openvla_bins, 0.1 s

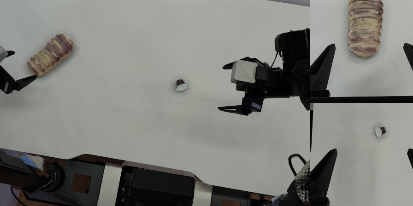R 164 -36 724, -69 3 72, 17 -97 20, 96. L -366 -103 864, 52 -39 76, 72 68 -15, 96. Camera 914, 0 -21 -98

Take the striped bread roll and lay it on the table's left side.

done
